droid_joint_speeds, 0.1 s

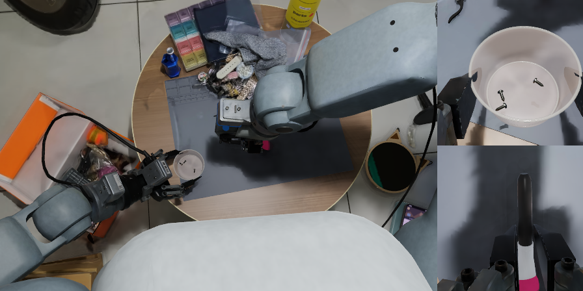R joints -122 -73 62 123 99 -28 3, 296 -56 46, 1 15 -99, 99 -11 -1, 14. L joints 91 -18 -6 -130 -30 8 14, 252 65 47, 34 -75 -56, -91 -41 0, 64. Camera 103 15 915, 21 -2 -98, -8 -100 0

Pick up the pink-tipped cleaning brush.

[0.08, -0.26, -0.07, -0.09, 0.12, 0.04, -0.09, 1.00, -0.26, -0.17, 0.09, 0.06, 0.03, 0.16, 0.18, 0.40]
